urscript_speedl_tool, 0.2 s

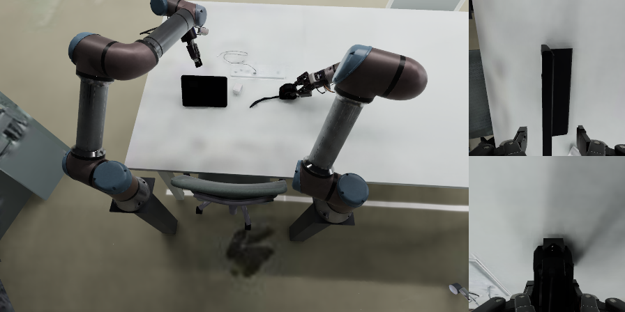R 292 1044 872, -82 58 1, -2 0 -100, 44. L -168 943 941, 32 73 -61, 4 63 77, 60. Camera 1092, 0 90 43, 100 0 0

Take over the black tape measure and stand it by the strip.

speedl(in_tool([0.003, 0.000, 0.000, 0.00, 0.00, 0.00]), a=5) # right
rq_move(243) # right
speedl(in_tool([0.000, -0.001, 0.003, 0.00, 0.00, 0.00]), a=5) # left
rq_move(80) # left
